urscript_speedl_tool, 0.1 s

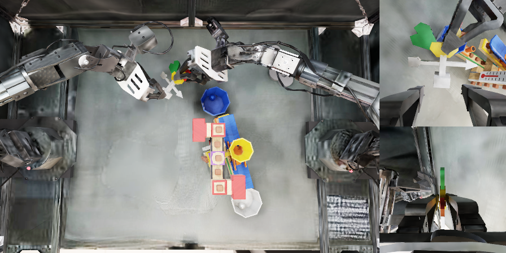R -23 671 196, -82 57 -6, 58 81 -8, 10. L -83 662 164, 58 81 -7, 57 -46 -68, 50. Camera 864, 1 100 10, 100 -1 0

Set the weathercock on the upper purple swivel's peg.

speedl(in_tool([0.000, 0.000, 0.000, 0.00, 0.00, 0.00]), a=5) # right
rq_move(255) # right
speedl(in_tool([0.000, 0.004, -0.013, 0.00, 0.00, 0.00]), a=5) # left
rq_move(41) # left
